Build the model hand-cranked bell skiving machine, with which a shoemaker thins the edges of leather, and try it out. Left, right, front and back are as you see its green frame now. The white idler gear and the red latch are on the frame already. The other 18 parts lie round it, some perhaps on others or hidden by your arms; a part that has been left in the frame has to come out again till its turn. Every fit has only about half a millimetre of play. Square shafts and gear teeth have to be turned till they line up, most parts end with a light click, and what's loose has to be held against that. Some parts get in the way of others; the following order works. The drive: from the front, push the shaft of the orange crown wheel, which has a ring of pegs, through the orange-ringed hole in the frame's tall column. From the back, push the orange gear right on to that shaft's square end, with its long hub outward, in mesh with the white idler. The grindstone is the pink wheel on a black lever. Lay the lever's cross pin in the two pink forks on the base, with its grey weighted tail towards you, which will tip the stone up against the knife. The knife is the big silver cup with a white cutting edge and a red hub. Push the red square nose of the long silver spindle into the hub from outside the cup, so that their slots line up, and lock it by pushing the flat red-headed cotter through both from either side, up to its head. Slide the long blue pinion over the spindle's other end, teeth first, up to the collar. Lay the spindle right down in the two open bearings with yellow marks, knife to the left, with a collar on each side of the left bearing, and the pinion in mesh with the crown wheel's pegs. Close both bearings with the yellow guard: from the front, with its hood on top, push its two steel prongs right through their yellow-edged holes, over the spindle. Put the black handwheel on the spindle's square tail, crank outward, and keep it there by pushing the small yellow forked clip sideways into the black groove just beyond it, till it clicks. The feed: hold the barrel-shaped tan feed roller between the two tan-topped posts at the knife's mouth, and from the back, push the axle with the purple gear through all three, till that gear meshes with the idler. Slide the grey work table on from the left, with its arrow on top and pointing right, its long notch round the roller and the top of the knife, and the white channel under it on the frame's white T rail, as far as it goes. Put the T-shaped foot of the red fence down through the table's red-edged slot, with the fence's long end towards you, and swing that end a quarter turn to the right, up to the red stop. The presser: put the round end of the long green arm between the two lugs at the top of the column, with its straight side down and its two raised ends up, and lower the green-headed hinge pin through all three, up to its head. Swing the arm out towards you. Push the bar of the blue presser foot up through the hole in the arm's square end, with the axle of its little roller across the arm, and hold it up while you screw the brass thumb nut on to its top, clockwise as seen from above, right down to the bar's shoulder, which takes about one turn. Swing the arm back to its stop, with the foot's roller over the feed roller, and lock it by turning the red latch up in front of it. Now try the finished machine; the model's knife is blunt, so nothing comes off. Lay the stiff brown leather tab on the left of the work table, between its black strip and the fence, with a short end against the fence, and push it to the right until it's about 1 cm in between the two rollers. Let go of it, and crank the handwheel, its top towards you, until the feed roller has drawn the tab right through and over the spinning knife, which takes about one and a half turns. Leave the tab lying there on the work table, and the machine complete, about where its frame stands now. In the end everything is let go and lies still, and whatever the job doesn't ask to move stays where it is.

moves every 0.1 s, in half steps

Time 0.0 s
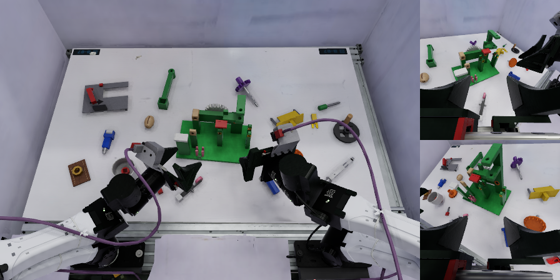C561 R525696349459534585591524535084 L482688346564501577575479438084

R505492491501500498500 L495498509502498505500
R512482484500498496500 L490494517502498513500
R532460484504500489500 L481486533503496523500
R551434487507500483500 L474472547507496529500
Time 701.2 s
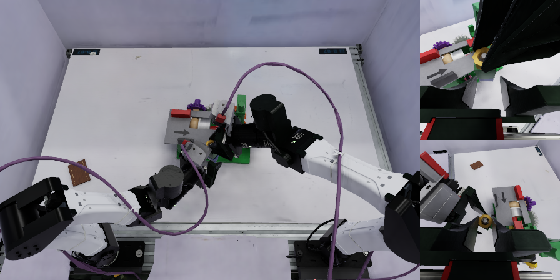C561 R493685351410538523524498597030 L498702351561519577578498438052

R496492500 L469482473
R497492501 L464470471
R497492501504508505490 L444470485499496506500
R499490502508518507490 L428474501497494510500
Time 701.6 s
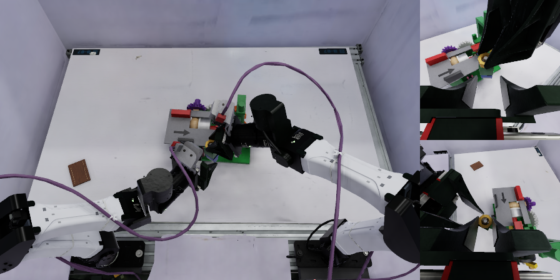C561 R493685351410537523524498597030 L494693347562515577578496438052

R503492504509520505490 L434492511495496513500
R507500504505528503490 L428500517493498517500
R512502502501534503490 L432502515494504519500
R512502502501538503490 L428490514495508518500
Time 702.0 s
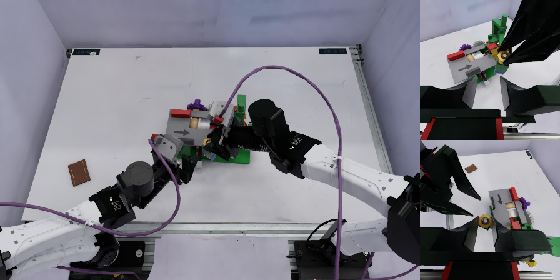C561 R492684352412535532533494594030 L481690351557517580582497442052

R514502503498546503490 L431478521495516520500
R513502505497550505490 L439474528495524525500
R515502506497554505490 L454486541491534529500
R516502504498556508490 L468500544488542530500
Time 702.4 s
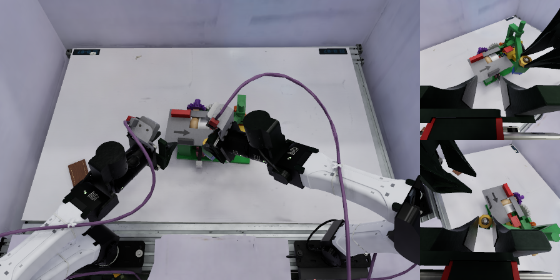C561 R492684353420536549550493586030 L468683359556521580582502442052

R519502504498556508490 L478512547486548524500
R519502504498556508490 L482510549488550516500
R517502503498546508490 L492498535495544509500
R517502503498542508490 L485488535502542501500
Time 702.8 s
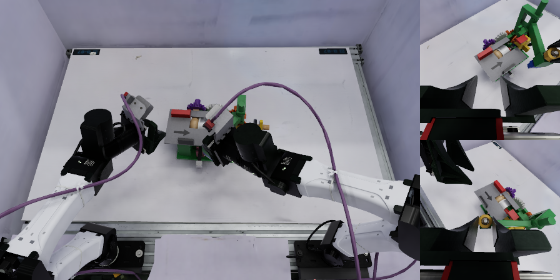C561 R493684353432535565567492574030 L461688368563536569574502432052

R517504503498540508490 L478476536509540496500
R514504503498540508490 L467476543508536493500
R514506503497532505490 L477482533507530495500
R511504504497530505490 L487478520510530494500
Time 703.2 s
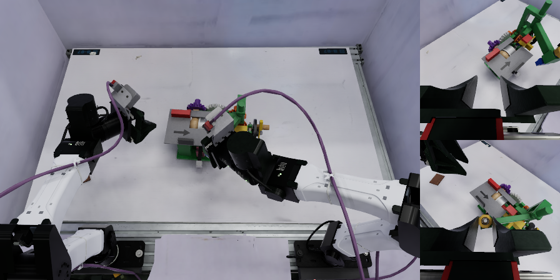C561 R493685353441534573576493564030 L455688375570534563567500426052

R511500504499526506490 L488476514510526494500
R509500505500526504490 L480478516510522494500
R510500503500524504490 L476484519508518493500
R509500505498522503490 L482488511506516494500
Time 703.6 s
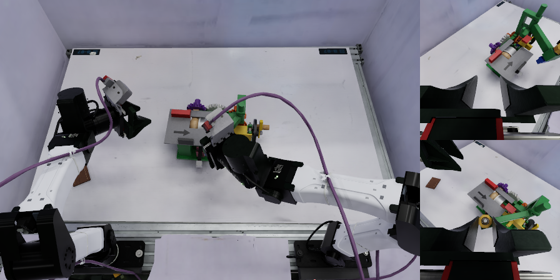C561 R494685353446533578581494558030 L451686378574531560563500422052

R510500503498520503490 L488488509506516494500
R510500503498518503490 L488486509507514495500
R511502501499518502490 L488486509506514494500
R511502501499516502490 L492490507505512496500
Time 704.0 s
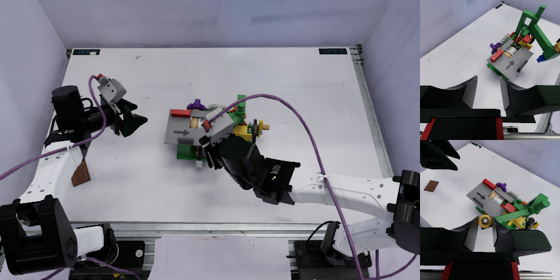C561 R493685353450533580583495555030 L449686379576529558561499420052

R511502501499528502490 L495488504505510496500
R513502501499538502490 L500488500505510498500
R515502502499550502490 L500490500504508497500
R520504502499554502490 L499490502504508497500
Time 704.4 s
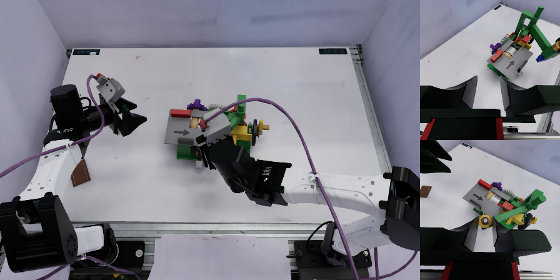C561 R493685354461533586590495543030 L449685379577528557559499419052

R523504499498558503490 L499490502504506497500
R524504498498558503490 L499492502503506499500
R526504494499558502490
R527506492501558503490
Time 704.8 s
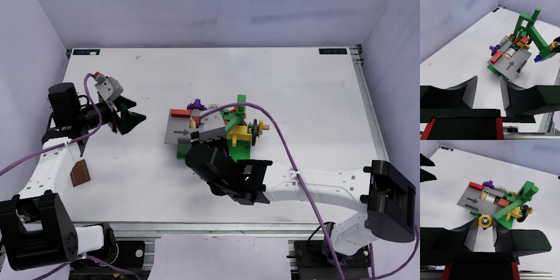C561 R493684355482534592598496520030 L449684380579526555557501418052

R528508491502556501490
R532508488503554499490 L498504499
R533506486504548497490
R535506483505544496490
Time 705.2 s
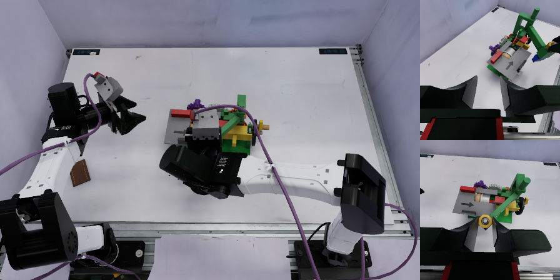C561 R492685356503535594600499497030 L448684379579526555557500418052

R536506481505538496490
R534504480506536494490
R535504478507524492490
R534502480506514490490
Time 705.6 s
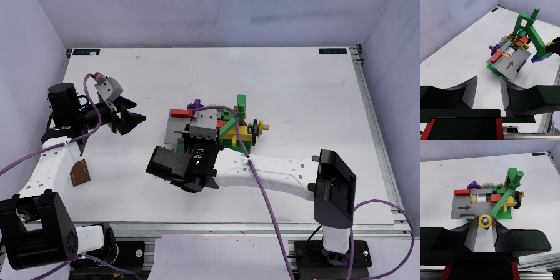C561 R493685356517536592598501481030 L448684379579526555557500418052

R533502477507506488490
R529500482505504487490
R526500482504502484490
R525500484504500484490
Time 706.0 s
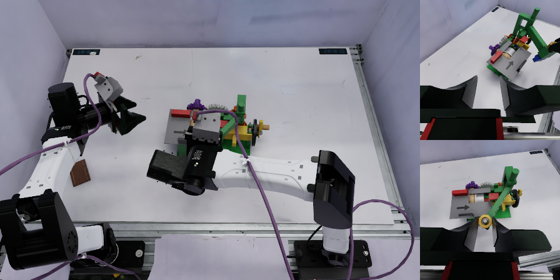C561 R494685355519535592598502479030 L448684379579526555557500418052

R520500488504500484490
R517500494503500486490
R514500496504500489490
R509500500505500491490
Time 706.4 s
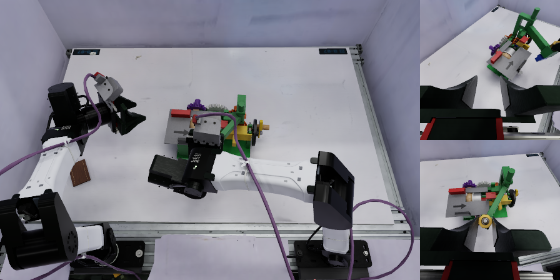C561 R496685353520534592598498479030 L448684379579526555557500418052

R505500503503500495490
R505500503
R504500505
R504500505
